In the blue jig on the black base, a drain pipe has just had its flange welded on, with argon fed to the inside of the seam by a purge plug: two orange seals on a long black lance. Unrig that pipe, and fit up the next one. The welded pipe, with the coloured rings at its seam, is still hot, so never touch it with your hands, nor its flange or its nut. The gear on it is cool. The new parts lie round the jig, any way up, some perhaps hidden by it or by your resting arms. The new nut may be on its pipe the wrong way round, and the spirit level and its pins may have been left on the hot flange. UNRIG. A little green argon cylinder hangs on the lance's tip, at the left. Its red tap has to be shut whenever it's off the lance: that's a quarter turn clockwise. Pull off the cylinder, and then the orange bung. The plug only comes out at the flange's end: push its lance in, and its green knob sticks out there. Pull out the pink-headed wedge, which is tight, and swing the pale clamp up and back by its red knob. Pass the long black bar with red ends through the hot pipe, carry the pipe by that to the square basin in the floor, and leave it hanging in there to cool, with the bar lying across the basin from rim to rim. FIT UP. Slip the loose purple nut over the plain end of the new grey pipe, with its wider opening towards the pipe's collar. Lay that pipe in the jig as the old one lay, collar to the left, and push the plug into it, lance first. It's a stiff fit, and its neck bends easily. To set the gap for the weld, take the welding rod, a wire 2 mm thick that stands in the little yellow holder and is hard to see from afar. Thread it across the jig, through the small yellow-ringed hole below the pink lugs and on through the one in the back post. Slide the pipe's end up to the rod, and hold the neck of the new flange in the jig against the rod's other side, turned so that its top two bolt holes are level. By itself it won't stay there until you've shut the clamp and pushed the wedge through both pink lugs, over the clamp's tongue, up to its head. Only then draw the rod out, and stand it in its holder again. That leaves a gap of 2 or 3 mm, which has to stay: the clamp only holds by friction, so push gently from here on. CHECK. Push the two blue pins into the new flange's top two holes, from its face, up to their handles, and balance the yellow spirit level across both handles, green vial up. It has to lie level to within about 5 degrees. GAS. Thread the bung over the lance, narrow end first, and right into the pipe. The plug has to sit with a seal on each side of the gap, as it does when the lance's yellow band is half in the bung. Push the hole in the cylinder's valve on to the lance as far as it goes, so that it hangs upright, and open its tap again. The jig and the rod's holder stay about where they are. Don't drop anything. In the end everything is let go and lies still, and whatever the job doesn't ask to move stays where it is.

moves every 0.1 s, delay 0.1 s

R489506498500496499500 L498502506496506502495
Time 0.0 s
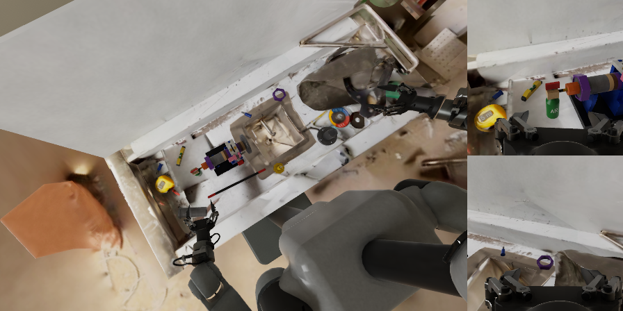C580 R631677340433556549560501580090e701645213 L467715241481558579597499524089e537673115

R478511495501493497500 L497503512491511504495
R461520491501487496500e512478523 L495504517488516506489
R449526488501482495500e515474535 L495505520486519506492e405476503
R443533484500480494500 L493505521485520507488e388449508
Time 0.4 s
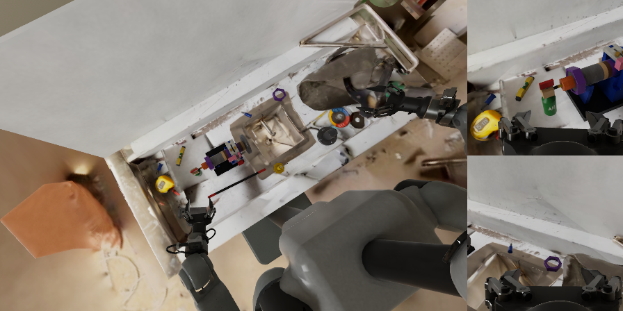C580 R621682338430557542550497587090e703642220 L466716246491567573600507506081e515669116

R439532485501479494500 L493507520484520508491
R437531484500478496500 L494509517483520507487
R436531484500477497500 L493509517483520507491
R439532486499478497500 L490507518484519508487
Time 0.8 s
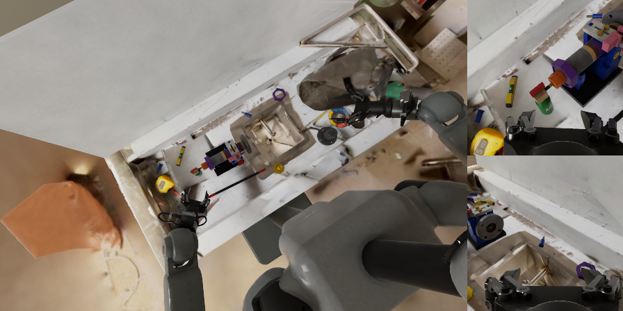C580 R598695333425562522523493597090e707637242 L465718255503582558596515475067e473645126

R439531486499478498500 L490507518485519507491
R439531486498477499500 L490507518485519507487
R440532486498477499500 L489507519484519508491
R440533487497478500500 L491507518484520507488
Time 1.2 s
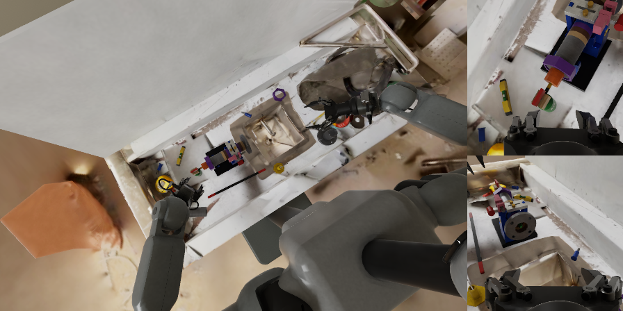C580 R574707328422563498493495600090e702632275 L462720263507593537582515445053e451623153

R441534485496478501500 L491506519484519507491e486449583
R444535485496479501500 L488507519484519508487e496451585
R446534485496479501500 L487505519485519508491
R458528487497483501500 L488505516487516507490
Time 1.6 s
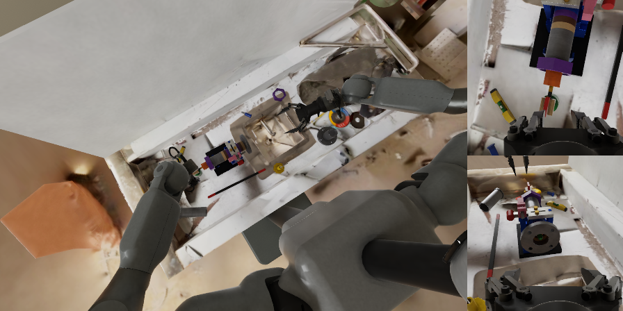C580 R553717324423559476469498595090e684627305 L460722270506599515564508423041e445605183

R468522491498488500500 L491505514489514506494
R483512495499494500500 L494503507494507503500e509488534
R493504498 L496502502e505492513
L496501498
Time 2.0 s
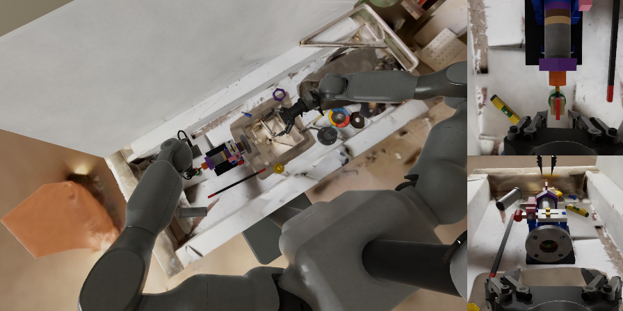C580 R540725320428557461452500588090e664628320 L457724275500600500548500412032e449598205

hold
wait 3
L499511500
L500522500
L501528498499499500500
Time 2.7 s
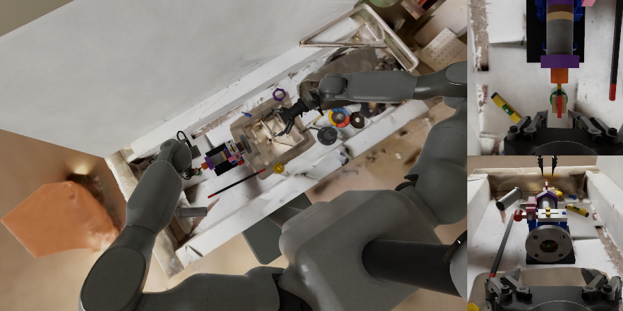C580 R540725320428557461452500588090e664628320 L456726275500600500548500412032e449598206

L501527499e501509517
L500519500e503504515
L499512498
L499506499499500500469
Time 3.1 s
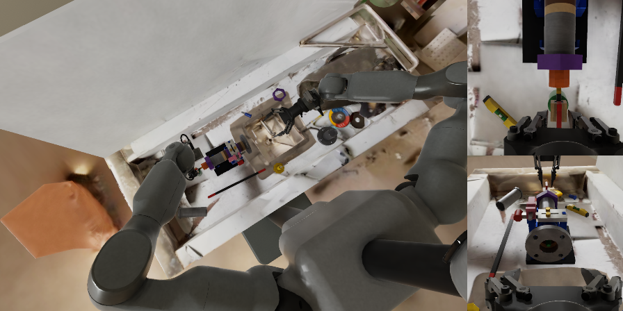C580 R540725320428557461452500588090e664628320 L457735275500600500549500413032e449601211

L500503499499500500469
L499501499499499500480
L499501500500500500495
L499501500500500500495
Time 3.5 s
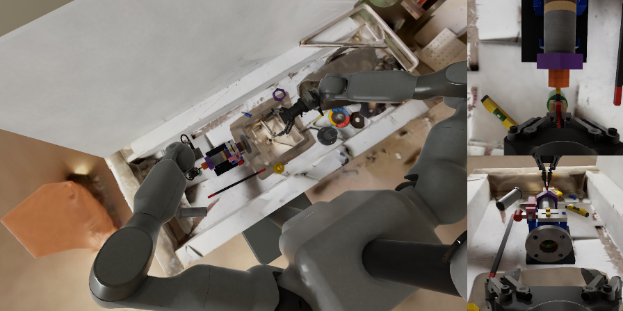C580 R540725320428557461452500588090e664628320 L457736275500600499549499413007e449602212

L499501499500500500495
L499501499500507500494
L499501500500514500495
L499501499500520501494
L499501499500525501495
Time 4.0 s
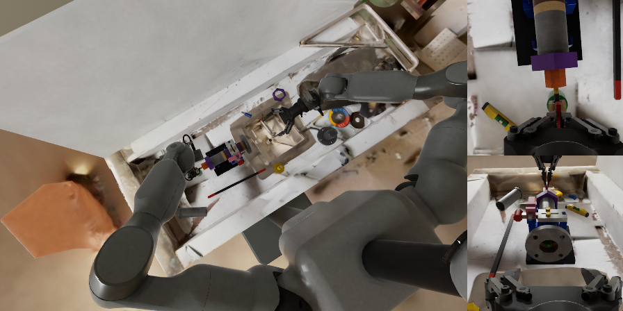C580 R540725320428557461452500588090e664628320 L457736275500600499536499407007e450600213

L499501499500526500494
L499501500500526500494
L499501500500526500494
L499501500500526500494
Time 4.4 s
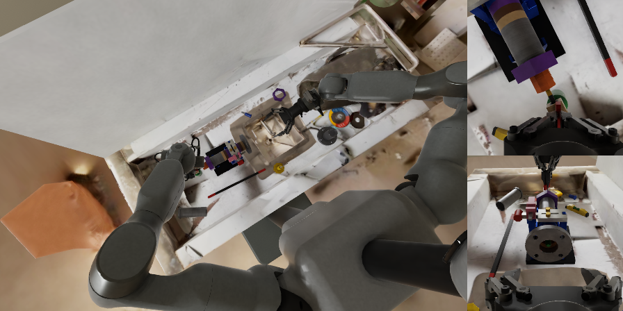C580 R540725320428557461452500588090e664628320 L457736275500600499497499400007e452598215

L499501500500526500494
L499501500500526500494
L499501500500525500494
L499501500501525500494
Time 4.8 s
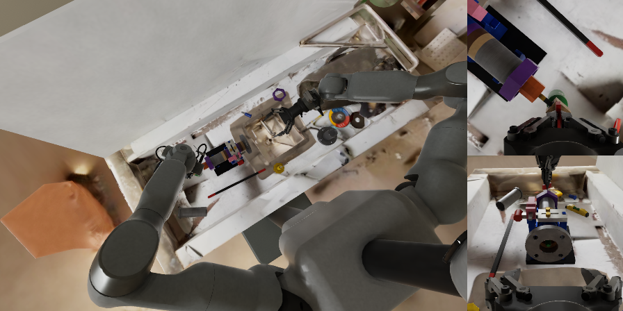C580 R540725320428557461452500588090e664628320 L457736275500600499459499409007e453596216

L499501500501526500494e498501496
L499501501500525500494
L499501501500525500494
L499501501500525500494
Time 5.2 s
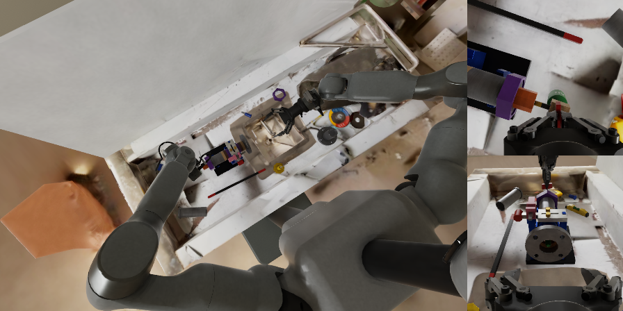C580 R540725320428557461452500588090e664628320 L457736275500600499431499428007e453595215

L499501501501521500494
L499501501501517500494
L499501501501509500494
hold
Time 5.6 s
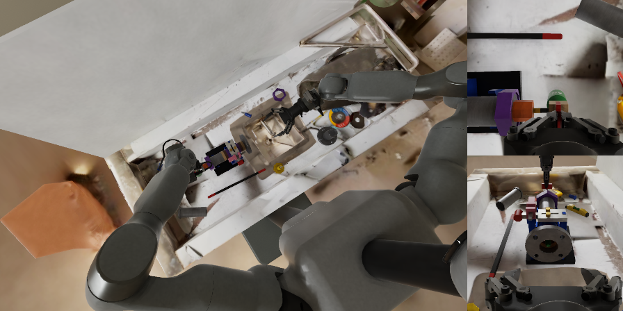C580 R540725320428557461452500588090e664628320 L457736275500600499411499455007e452595215

Le502498503
Le502498504
hold
hold
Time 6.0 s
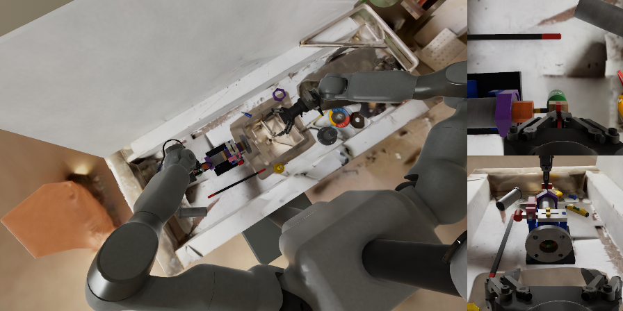C580 R540725320428557461452500588090e664628320 L457736275500600499410500456007e453594215

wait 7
L496501500
L493501498
L490501496
L486501494e504494503
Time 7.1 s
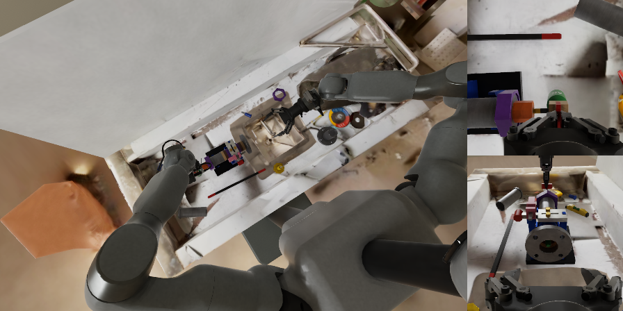C580 R540725320428557461452500588090e664628320 L457736274501600500410501456007e453594214

L482501492e504492503
L479500490
L479500490
L481500490
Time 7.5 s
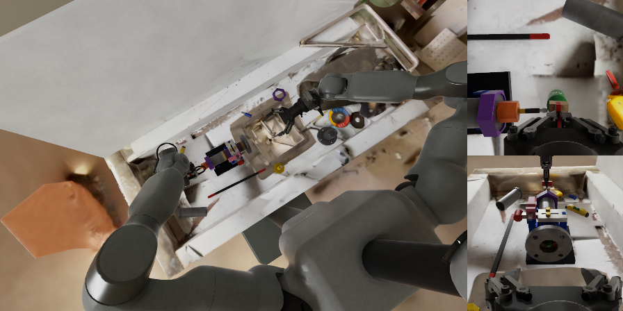C580 R540725320428557461452500588090e664628320 L450736271500600500410500456007e453592214

L481499497e504495504
L482499502e507494512
L479497519
L477497531
